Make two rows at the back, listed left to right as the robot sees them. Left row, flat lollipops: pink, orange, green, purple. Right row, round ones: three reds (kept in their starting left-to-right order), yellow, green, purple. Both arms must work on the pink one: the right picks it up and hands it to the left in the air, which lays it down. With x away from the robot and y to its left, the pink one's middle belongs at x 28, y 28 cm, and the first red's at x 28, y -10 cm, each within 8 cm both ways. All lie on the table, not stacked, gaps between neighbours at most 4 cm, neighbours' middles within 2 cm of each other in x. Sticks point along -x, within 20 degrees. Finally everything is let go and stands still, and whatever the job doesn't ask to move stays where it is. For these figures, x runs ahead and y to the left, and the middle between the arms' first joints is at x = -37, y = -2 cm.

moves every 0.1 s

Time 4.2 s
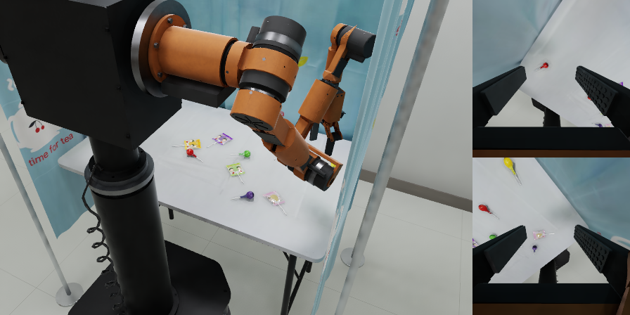C540 R562678470499600497535498406073e537657435 L390677573499600497596502528074e384649521

R496503503500497500500 L505503498500504500460
R489507507500493501500 L510505496501508500460
R474516516500483501500 L525514490503519500465
R462524524500474500500 L539523484504529500485
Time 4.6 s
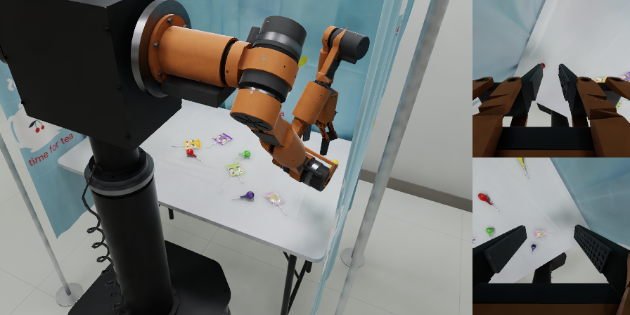C540 R556682475501600498551498414073e533659435 L398682570499600501600501506026e384652517

R455529529501469500500 L545527480503533500500e488518481
R452531530501467501500 L547528480503534499500e483517487
R451531530500467501500 L546529480503535499500
R452530530500468501500 L546529480504535498500
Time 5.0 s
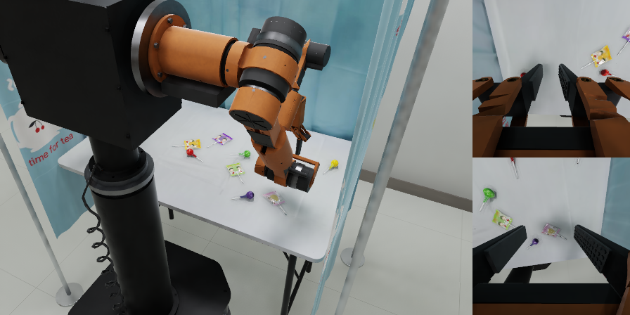C540 R538695488502600499586498448073e522662433 L420694562503600506589500455026e379658510

R452530530500468501500 L546528479503534497500
R452530530500467501500 L547528479503534498500e484504504
R451530530500467501500 L547528480503534497500e484501511
R452530530501468501500 L545529480502535497500
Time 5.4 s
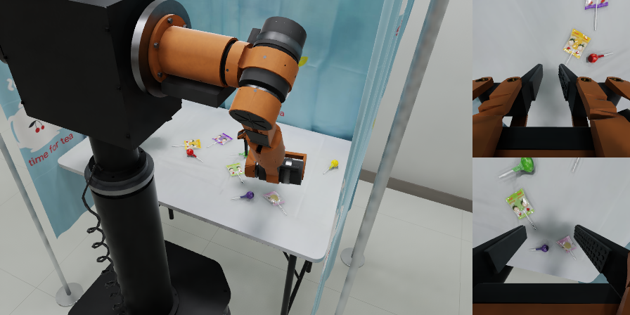C540 R518709501502600499600498497073e516662434 L441707553511599507553500415026e375660510

R454528528500470501500 L544527480501533497500
R456527526500471501500 L542525482500531497500
R469517517500481501500 L528517488500520498500
R482508508500491501500 L514508494500510499500
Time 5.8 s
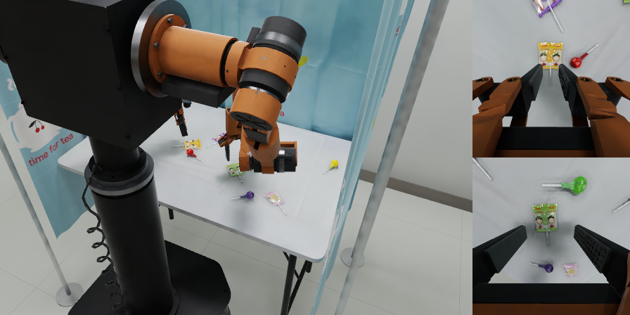C540 R505718510501600500595499531073e512660438 L455716546517599502518499402026e375659513

R490504504500496501500 L506504497500505499500e496496509
R495501500e503499502 Le495498508
R495500499e503500501
R495501500
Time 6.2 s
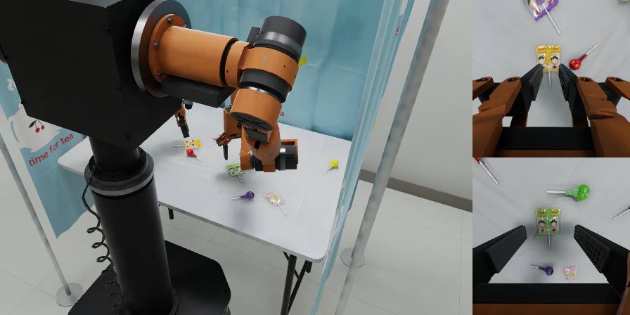C540 R503718511500600500594500533073e513660438 L456717545517598502515499401026e374658515

R496501500
R496500499
R497500499
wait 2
L495503500
L491506500
L485515500500498501500
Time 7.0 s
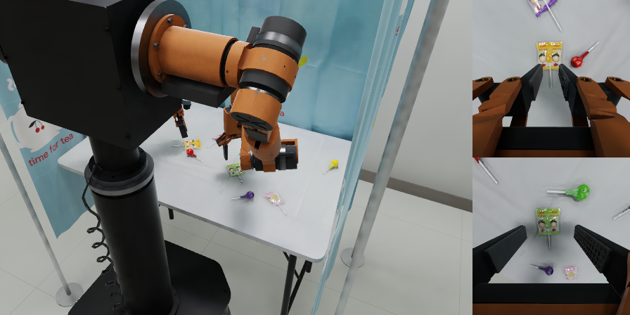C540 R503719511500600500594500533073e513660438 L454718546518598502515500401026e372659514

L480522500
L487525499
L495526499
L499518499
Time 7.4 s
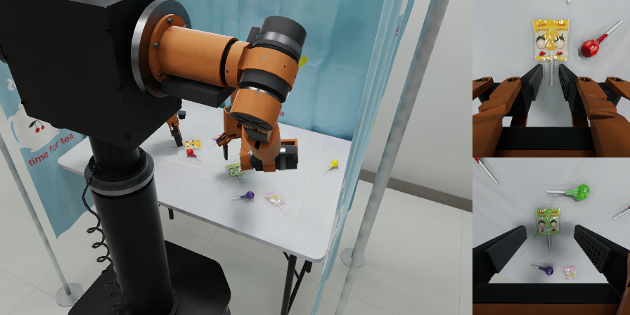C540 R503719511500600500594500533073e513660438 L449729546517599502517499401026e367662512

L499510500
L500504500500500500480
L500501500500500500480
L500500500500500500490
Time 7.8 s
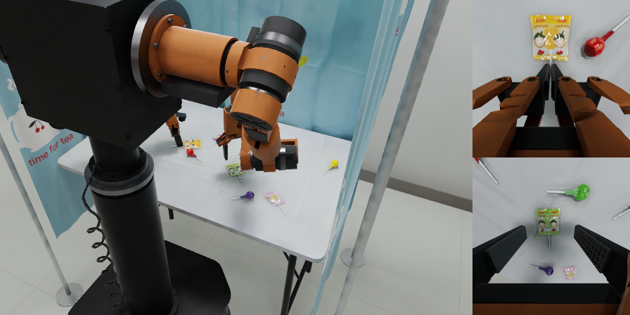C540 R503719511500600500594500533073e513660438 L450730546517599503517500401003e366662511

L500500500500500500505
hold
hold
hold
L500500500500500500496
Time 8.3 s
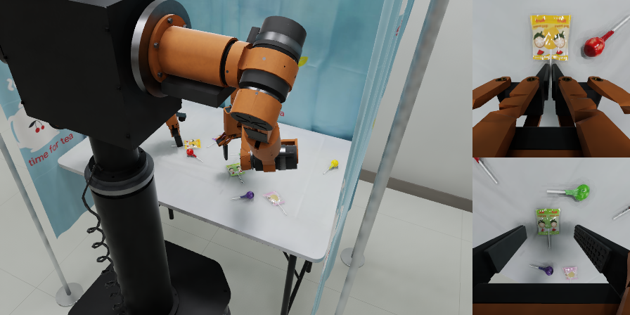C540 R503719511500600500594500533073e513660438 L450730546517599503517500401003e366662511

hold
hold
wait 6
L500493500
L500486500
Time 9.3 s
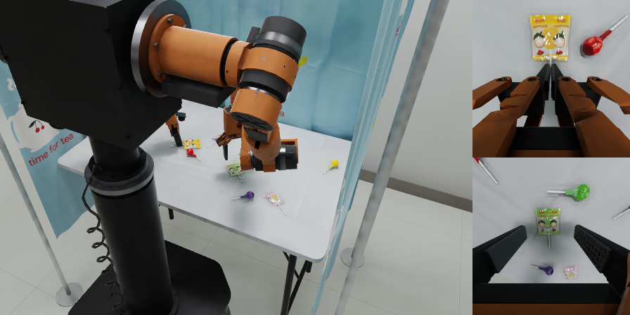C540 R503719511500600500594500533073e513660438 L449730545517599502517500401002e366662511

L500474501
L500464502500499500498
L498476514501490500498
L496491525501483500498
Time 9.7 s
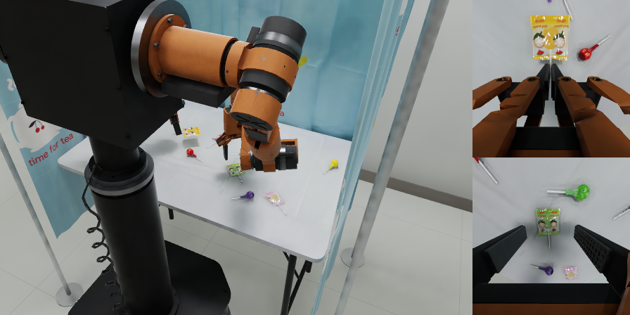C540 R503719511500600500594500533073e513660438 L449718548517599504523500403002e369660514

L494497537500476500498
L492500545500469500498
L492500548500468500498
L492500548500469500498
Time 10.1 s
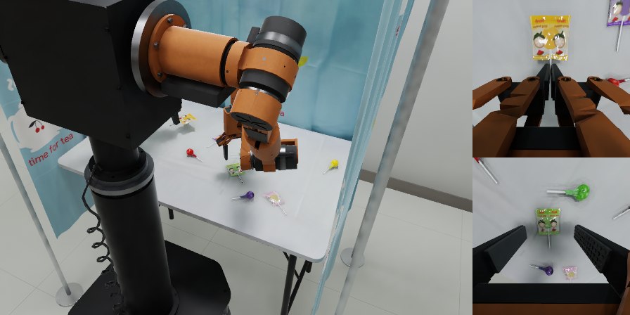C540 R503719511500600500594500533073e513660438 L444719569512599511567500426002e374657516

L492500546501470500498
L493501544501471500498e511484517
L495510531500481500498e504488515
L499517518500490499498
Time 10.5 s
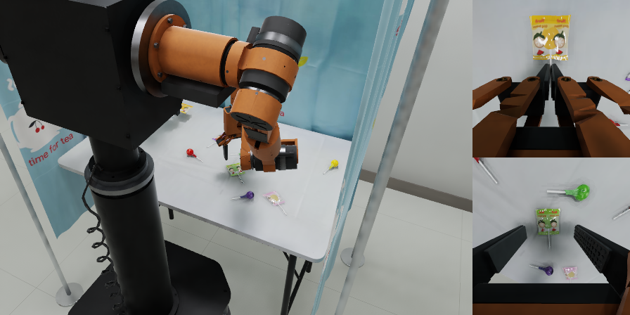C540 R503719511500600500594500533073e513660438 L443721585508598515589500454002e379652521

L498523507500495500498
L499524502
L500516501
L500508500e493499505
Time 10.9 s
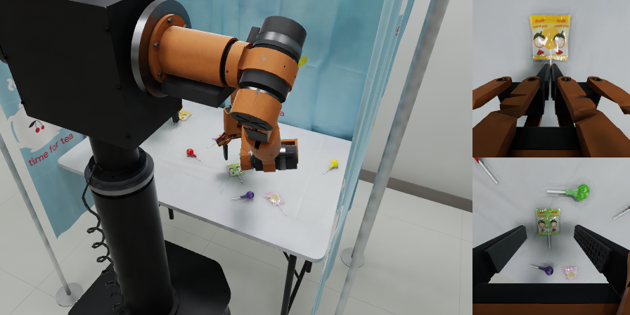C540 R503719511500600500594500533073e513660438 L442730586507599515590500457002e379652521

L500503500500500500518e493499507
L500501500500500500518
L500500500500500500515
hold
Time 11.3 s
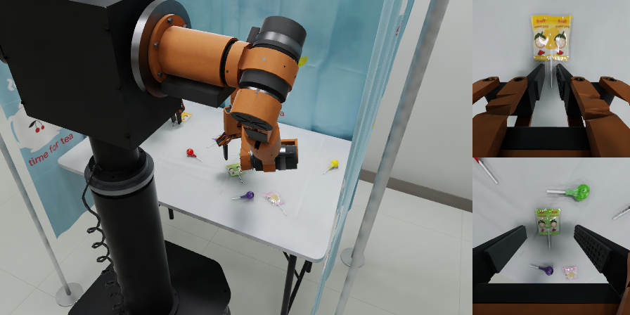C540 R503719511500600500594500533073e513660438 L442730585508599515590500457019e377652522

hold
hold
L500495500
L500490500
L500479500
